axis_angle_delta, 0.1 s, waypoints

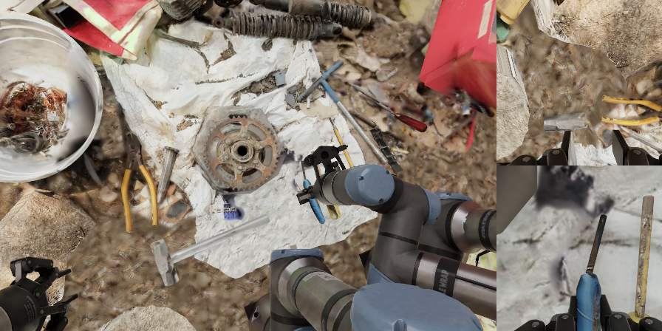R 285 -28 23, 1 0 -100, 2 -100 0, 23. L 306 531 249, 0 -26 -96, 100 -8 2, 42. Camera 365 302 899, 5 -22 -98, -34 -92 19

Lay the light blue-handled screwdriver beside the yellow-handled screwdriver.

right position: 0.0 0.0 -0.1; rotation: -0.30 0.19 0.94 0.1; gripper: 0.0
left position: 0.0 0.0 0.0; rotation: 0.75 0.36 0.55 0.5; gripper: 4.2
